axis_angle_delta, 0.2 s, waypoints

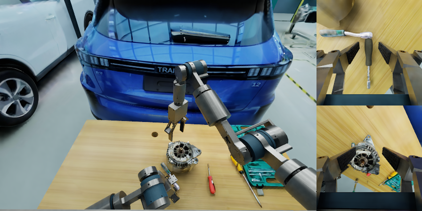R 513 -97 184, -2 -4 -100, 67 -74 2, 73. L 302 -73 33, 18 -28 -94, -84 -55 0, 54. Base. Camera 50 -1 818, 73 0 -68, 0 -100 1

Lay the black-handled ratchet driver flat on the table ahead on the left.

right position: 0.0 0.0 0.0; gripper: 7.5
left position: 0.0 0.0 -0.3; rotation: 0.40 -0.81 0.43 0.1; gripper: 5.4
base: 0.0 0.0 0.0
